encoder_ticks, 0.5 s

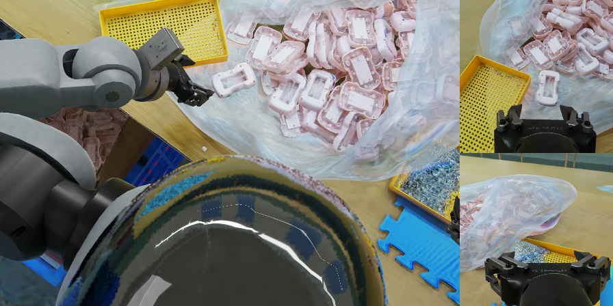R joints -122 74 72 136 21 -33 -36, 296 -343 153, 78 20 -59, 24 -97 -1, 102. L joints 95 -15 -18 -137 -76 41 -29, 304 200 71, 43 -26 -87, -52 -86 0, 68. Camera 40 13 1030, 16 8 -98, 44 -90 0
665,2884,2862,3592,2282,1671,1634,102,3130,1879,1845,488,1184,2519,1722,68

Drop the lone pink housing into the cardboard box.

665,2884,2862,3592,2282,1671,1634,102,2839,1893,2139,513,1124,2521,1679,68
